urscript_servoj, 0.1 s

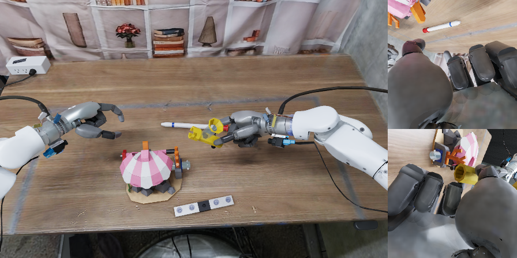R joints -33 -69 -38 -108 44 -13 36, 468 -101 185, -43 83 -35, -77 -14 62, 26, tips -47 -146 232, -46 -182 233, -14 -138 140, 5 -143 133, 21 -150 124. L joints 49 51 12 -92 5 -20 -25, 542 176 169, -8 -66 -75, 100 -6 -5, 41, tips -69 143 222, -68 193 222, -32 150 130, -10 154 129, 2 168 110. Camera 34 -9 875, 57 -4 -82, -7 -100 0
servoj([-0.5805, -1.2109, -0.6676, -1.8924, 0.7639, -0.2312, 0.6226]) # right
rq_move(185) # right
set_thumb([-0.047, -0.146, 0.232]) # right
set_index([-0.046, -0.182, 0.233]) # right
set_middle([-0.014, -0.138, 0.140]) # right
set_ring([0.005, -0.143, 0.133]) # right
set_little([0.021, -0.150, 0.124]) # right
servoj([0.8613, 0.8939, 0.2168, -1.6018, 0.0797, -0.3564, -0.4442]) # left
rq_move(144) # left
set_thumb([-0.069, 0.143, 0.222]) # left
set_index([-0.068, 0.193, 0.222]) # left
set_middle([-0.032, 0.150, 0.130]) # left
set_ring([-0.010, 0.154, 0.129]) # left
set_little([0.002, 0.168, 0.110]) # left

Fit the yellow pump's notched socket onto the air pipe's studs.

servoj([-0.6468, -1.2292, -0.6226, -1.9160, 0.6949, -0.1806, 0.5824]) # right
rq_move(219) # right
set_thumb([-0.047, -0.146, 0.233]) # right
servoj([0.9164, 0.9167, 0.1868, -1.6719, 0.1372, -0.2586, -0.3900]) # left
rq_move(138) # left
set_index([-0.068, 0.192, 0.222]) # left
